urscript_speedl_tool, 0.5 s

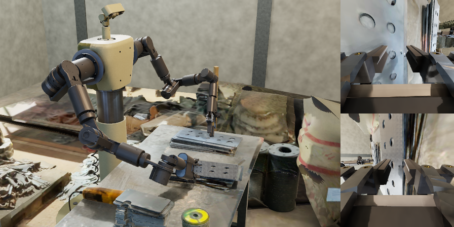R 119 825 1504, 37 56 74, -14 82 -55, 28. L 223 829 1961, -9 71 -70, -33 -69 -65, 37. Camera 900, 0 34 94, 100 0 0

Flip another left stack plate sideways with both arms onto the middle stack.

speedl(in_tool([-0.002, -0.025, 0.019, 0.02, 0.01, -0.02]), a=5) # right
rq_move(148) # right
speedl(in_tool([0.007, -0.018, -0.032, 0.00, 0.00, 0.00]), a=5) # left
rq_move(124) # left
